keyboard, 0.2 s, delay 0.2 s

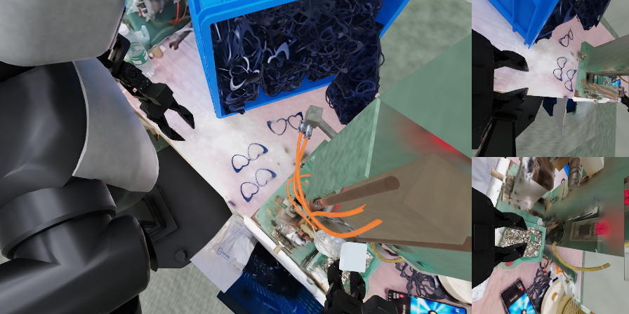R 301 741 -99, 37 71 59, 85 0 -53, 33. L -157 759 298, 51 79 -34, -56 0 -83, 44. Camera 858, 0 96 27, 100 0 0

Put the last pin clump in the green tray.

R> d7 f15 w9 x33 L> x1
